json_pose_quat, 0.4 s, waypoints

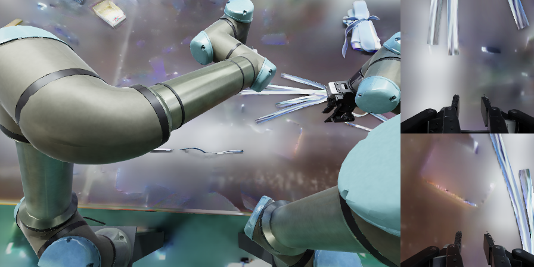R 449 -454 125, 0 1 -100, 100 3 0, 32. L 600 -93 106, 0 -1 -100, -100 -1 0, 32. Camera 81 7 765, 42 0 -91, 1 -100 0
{"right": {"position": [0.449, -0.454, 0.125], "rotation": [0.003, -0.697, -0.717, -0.001], "gripper": 0.032}, "left": {"position": [0.600, -0.093, 0.106], "rotation": [0.001, 0.711, -0.703, 0.003], "gripper": 0.032}}

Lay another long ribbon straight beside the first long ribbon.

{"right": {"position": [0.462, -0.493, 0.129], "rotation": [0.004, -0.697, -0.717, -0.001]}, "left": {"position": [0.628, -0.175, 0.094], "rotation": [-0.001, 0.698, -0.716, 0.002]}}
